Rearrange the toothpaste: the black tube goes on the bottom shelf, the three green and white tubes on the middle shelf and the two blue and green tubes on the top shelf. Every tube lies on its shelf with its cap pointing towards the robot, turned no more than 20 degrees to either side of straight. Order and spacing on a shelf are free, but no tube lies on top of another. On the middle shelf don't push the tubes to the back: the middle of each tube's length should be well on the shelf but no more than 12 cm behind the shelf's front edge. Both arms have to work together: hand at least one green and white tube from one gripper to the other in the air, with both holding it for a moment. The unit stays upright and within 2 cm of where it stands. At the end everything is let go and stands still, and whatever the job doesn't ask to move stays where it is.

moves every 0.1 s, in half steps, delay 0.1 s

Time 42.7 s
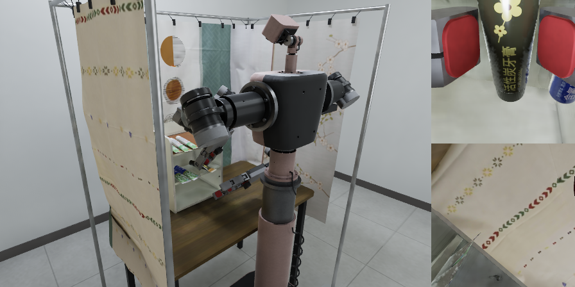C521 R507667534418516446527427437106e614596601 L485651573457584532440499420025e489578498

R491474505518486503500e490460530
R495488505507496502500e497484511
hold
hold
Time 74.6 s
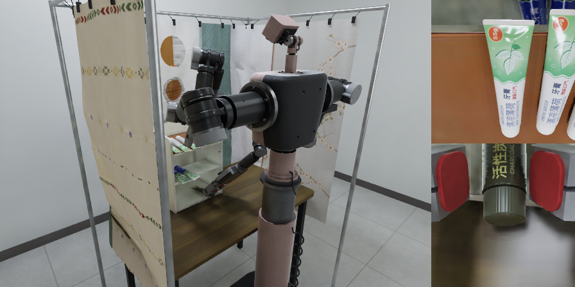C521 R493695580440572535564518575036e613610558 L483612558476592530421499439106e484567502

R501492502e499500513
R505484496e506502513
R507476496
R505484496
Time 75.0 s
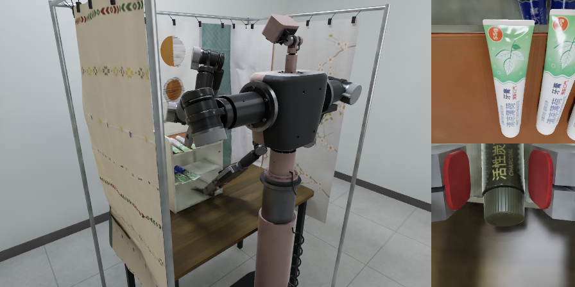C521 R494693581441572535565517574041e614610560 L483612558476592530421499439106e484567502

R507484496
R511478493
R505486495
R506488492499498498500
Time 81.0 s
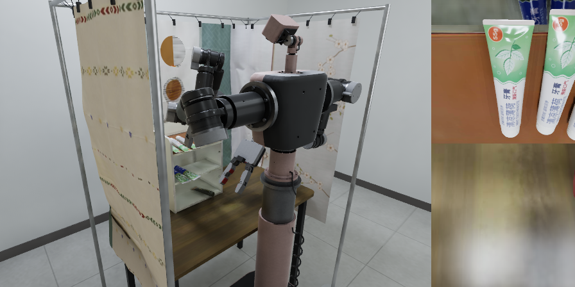C521 R521674557450576459437501578106e620615566 L483612558476592530421499439106e484567502

Re502500499
hold
hold
hold
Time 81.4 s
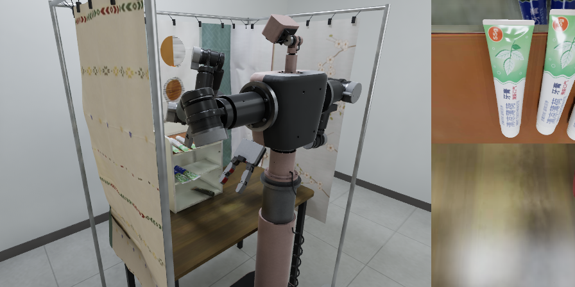C521 R522673557449575458436499576106e620615566 L483612558476592530421499439106e484567502

hold
L494498510502498501460
L487498522505496505460
L486500525506494507510
L488500524505494505500
L488500524505496505500
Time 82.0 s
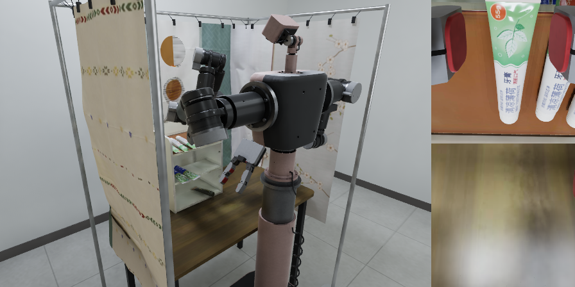C521 R522673557449575458436499576106e620615566 L480612563472590533423500436064e484567502

L488500524505496505500
L487500522505496505500
L488500518505496505500
L489500520505496505500
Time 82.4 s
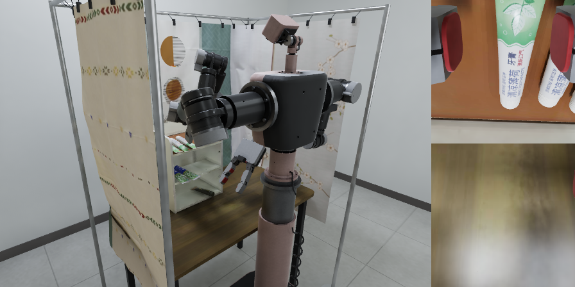C521 R522673557449575458436499576106e620615566 L477612567468588536425500434065e485568502

L488500524505496505500
L488500524505494505500
L487502522505494505506
L487502522505496505500
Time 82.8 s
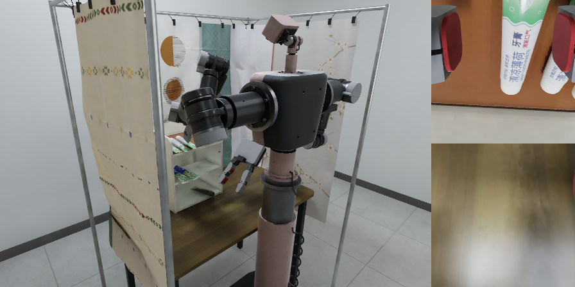C521 R522673557449575458436499576106e620615566 L475612572463585538428500431064e486568502

L487500522505496505500
L489508520
L488514516501498502500
L489518511
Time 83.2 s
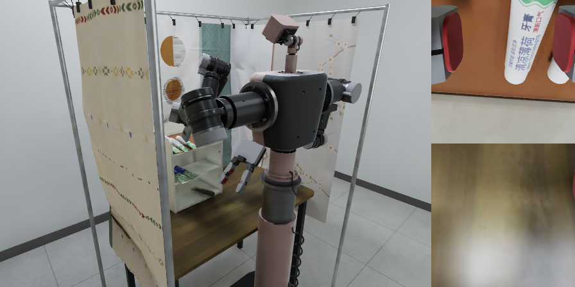C521 R522673557449575458436499576106e620615566 L472613577460583540429500429066e487569501

L490518509
L492516508500500500506
L494514510
L499512511500500500506
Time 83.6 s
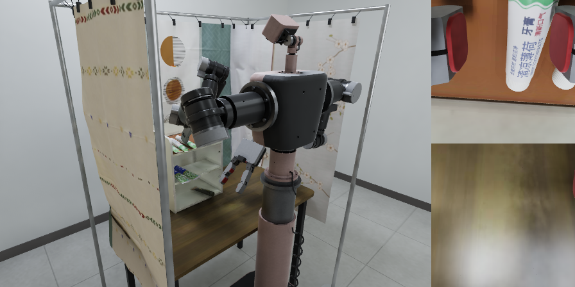C521 R522673557449575458436499576106e620615566 L471616579460582540430500429064e487571501

L503508512
L507506511
L509504510
L508502508
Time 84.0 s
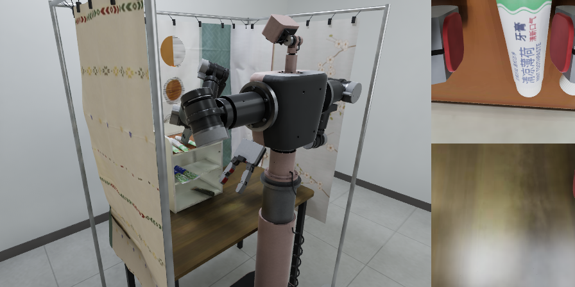C521 R522673557449575458436499576106e620615566 L471618581460582540430500429065e487571501

L502502501
L497504497
L498504499500500500506
L500504500
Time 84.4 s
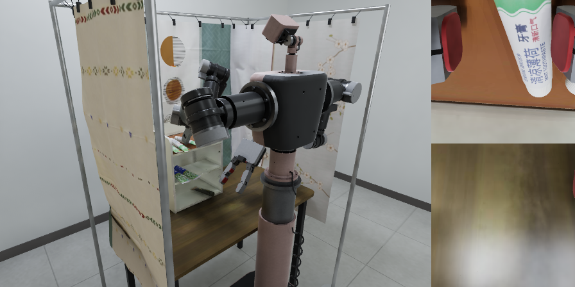C521 R522673557449575458436499576106e620615566 L471618582460582540430500429064e488571501

L500504500500500500505
L500504500
L497502497500500500492
L496502495500500500490
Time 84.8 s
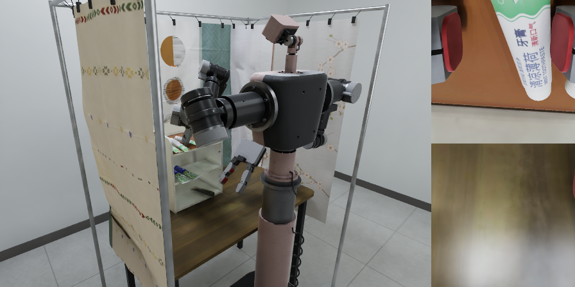C521 R522673557449575458435499576106e620615566 L471619582460582540430500429057e488572501

L495500495500500500505
L495500495
L497500497
L497500497500500500496
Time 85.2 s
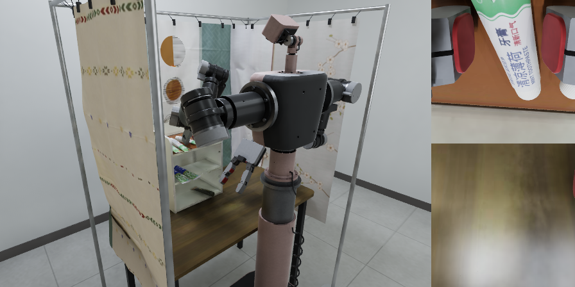C521 R522673557449575458435499576106e620615566 L470619581460582540430501429054e487572501

L497500497500500500490
L497500497
L497502497500500500506
L497502497
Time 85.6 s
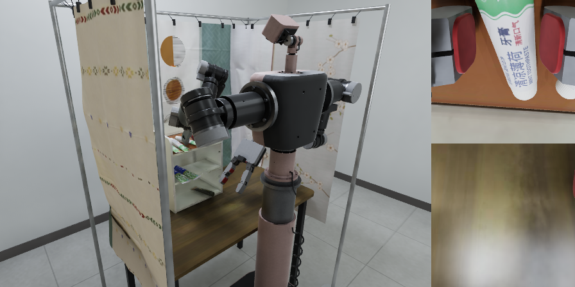C521 R522673557449575458435499576106e620615566 L470619580460582540430501428046e486573500

L497500497
L498500499500500500507
L498502499500500500479
L500502500500500500481
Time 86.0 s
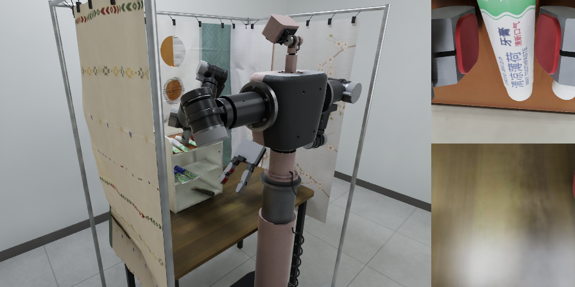C521 R522673557449575458435499576106e620615566 L469619580460582540430501428038e486573500

hold
L500502500500502500511
hold
L500504500
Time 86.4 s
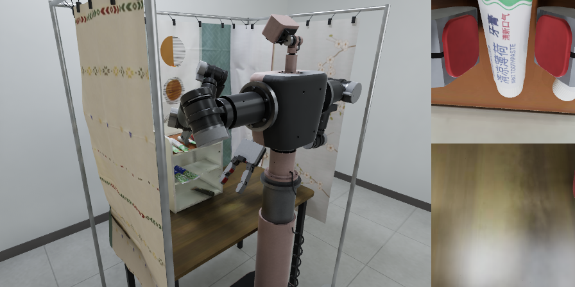C521 R522673557449575458435499576106e620615566 L469619580460582540430501429026e486574500

hold
hold
hold
hold
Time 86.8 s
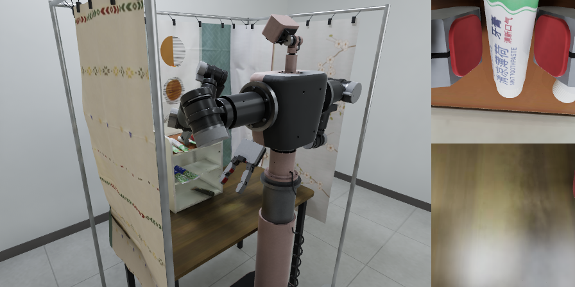C521 R522673557449575458435499576106e620615566 L469620580460582540430501429025e485574500

hold
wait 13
L500496500
L500492500
L500482500
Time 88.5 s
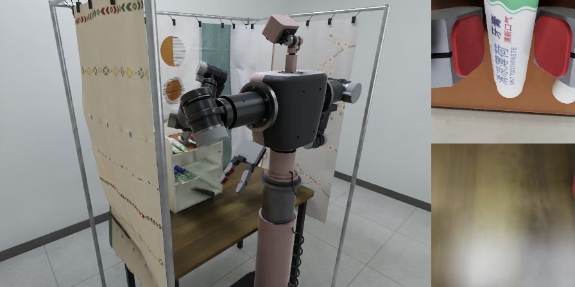C521 R522673557449575458435499576106e620615566 L469620580460582540430500429025e485573500

L500474500
L498470501
L501470502
L501476502
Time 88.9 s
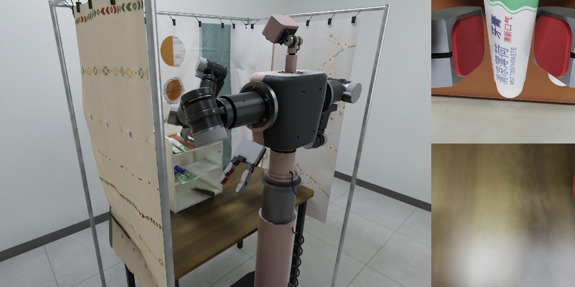C521 R522673557449575458435499576106e620615566 L469615579460582540430500429025e485571501

L500488500
hold
hold
hold
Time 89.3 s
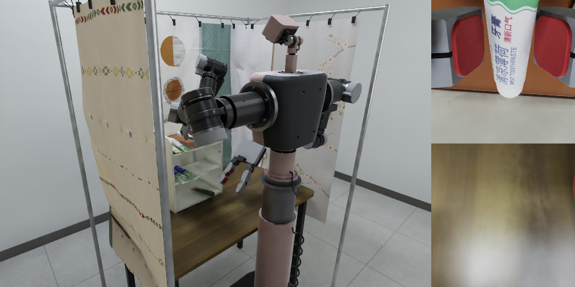C521 R522673557449575458435499576106e620615566 L469613579460582540430500429025e486569501

L508500500500504500500e500502500
L532504495498518499500e495508497
L560504486493538496500e490516494
L580504474491552496500e485522492
L589502463494562500500e480528487
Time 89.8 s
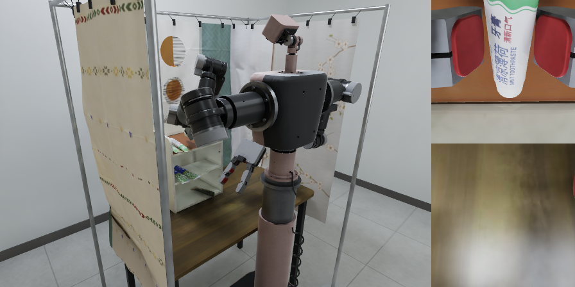C521 R522673557449575458435499576106e620615566 L479613577470584544416499445025e484571501

L586502452495568505500e477532485
L574504446497568511500e479532485
L559504444499562513500e481528484
L543506451501548512500e486522487
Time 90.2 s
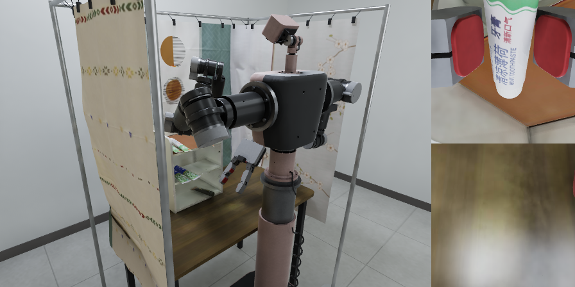C521 R522673557449575458435499576106e620615566 L496613567489585551401492492025e480576498

L523504471500528508500e492512492
L508502490499510502500e498504499
hold
hold
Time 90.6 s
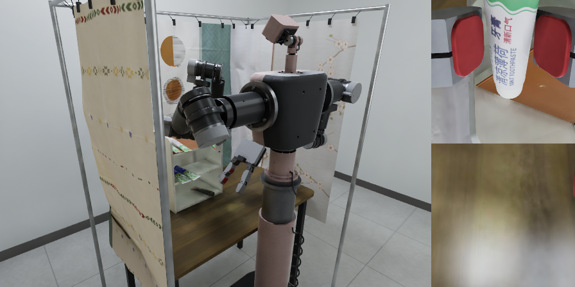C521 R522673557449575458435499576106e620615566 L500614562495585552401488510025e479579497

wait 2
L502504499e499504498
L508516498498506499500e500516494
L513532494495514495500e503530487
L518546491494520491500e502542479
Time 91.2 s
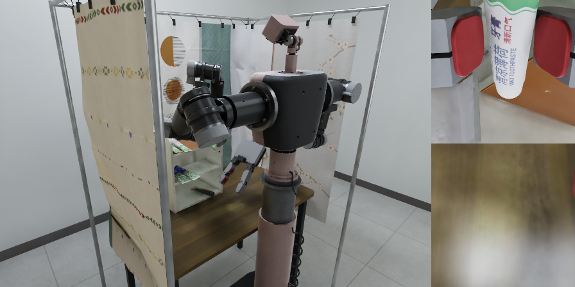C521 R522673557449575458435499576106e620615566 L501616561497586551402489514025e479581495

L522556490491522488500e505550472
L523566485491524488500e509556466
L522572482492524488500e511562458
L521578478494524487500e513564451
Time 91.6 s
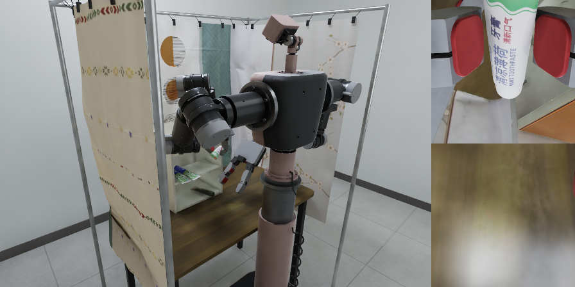C521 R522673557449575458435499576106e620615566 L506628559513588546405497532025e480592489

L520580474496524486500e516562446
L516580469497522488500e520558443
L512578468499520490500e522552442
L509574466499518490500e522546444
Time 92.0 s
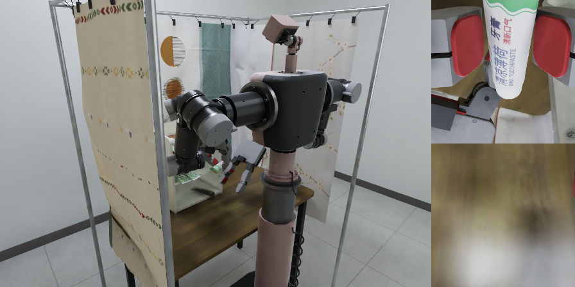C521 R522673557449575458435499576106e620615566 L510645554528587540413505549025e484604479

L507568465500514492500e519538449
L504556468501510496500e517530456
L501542475499508498500e512520468
L500524485e508510483
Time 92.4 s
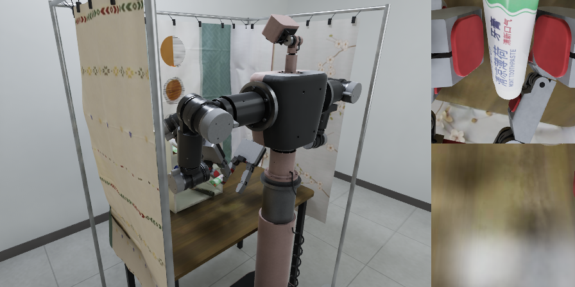C521 R522673557449575458435499576106e620615566 L511657548536585538419508558025e488612469

L500510494e504504493
hold
hold
hold
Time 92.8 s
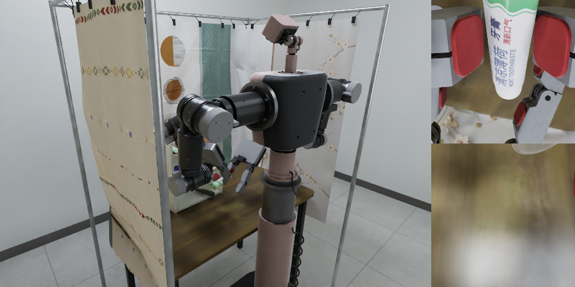C521 R522673557449575458435499576106e620615566 L511659547537585537420509559025e488613467

hold
L501506504502502499500e499502498
L503524510504508499500e504504493
L506548515504514499500e509506487
L509570516506518500500e511510480
L509584512507518502500e512512474
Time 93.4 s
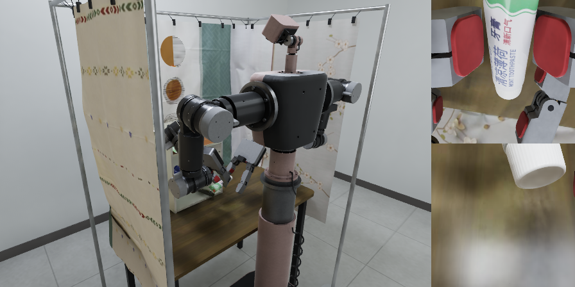C521 R522673557449575458435499576106e620615566 L512666550539584538425506566025e490614465

L509594502505518503500e513512473
L509590495505518503500e513510478
L508576492504512501500e511508480
L506548492502506501500e507504488
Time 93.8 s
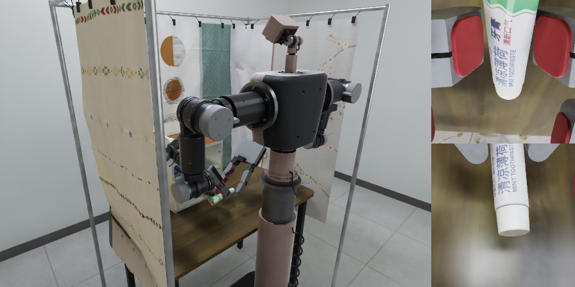C521 R522673557449575458435499576106e620615566 L513684551542583536434501575025e492616460

L503520495e503502495
L501504498
hold
hold
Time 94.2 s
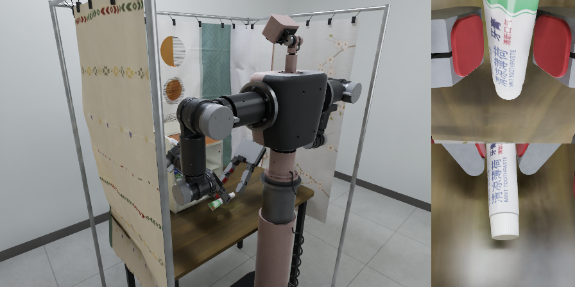C521 R522673557449575458435499576106e620615566 L514689550542583536435500576025e493616458

hold
R501512502
R499520502500498500500
R498522501499496498500
R500516500
R498514501500498500500
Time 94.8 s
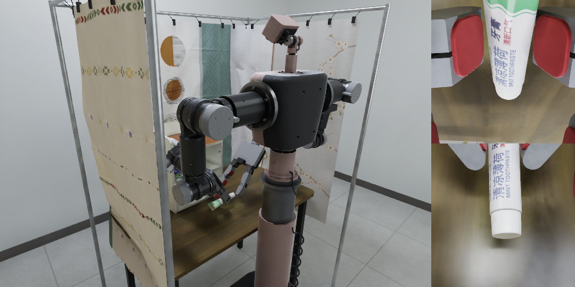C521 R522677556450575457434500575106e620615567 L513689550542583536435500576025e493616458

R498516501
R498516501500498500500
R499514502
R500512500500496500500
